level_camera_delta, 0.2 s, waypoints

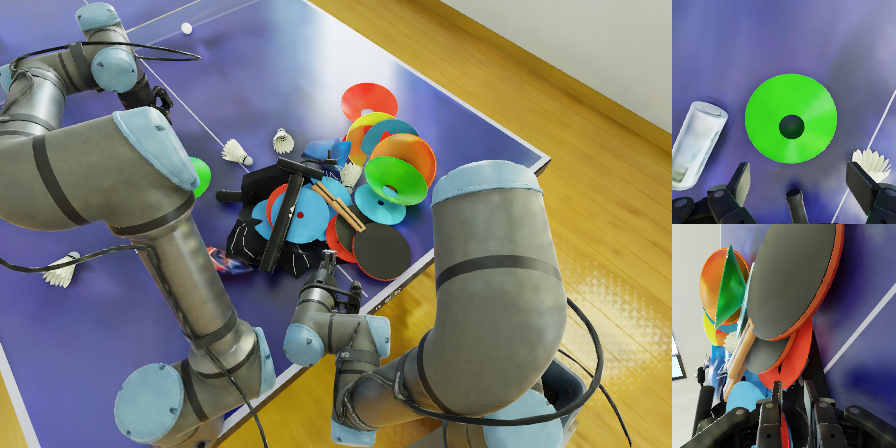R -9 879 481, 18 49 85, -10 87 -48, 24. L -468 738 770, 0 100 -1, 49 1 87, 88. Camera 922, 0 83 55, 100 0 0

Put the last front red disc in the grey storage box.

R503510505500500500499 L500500500
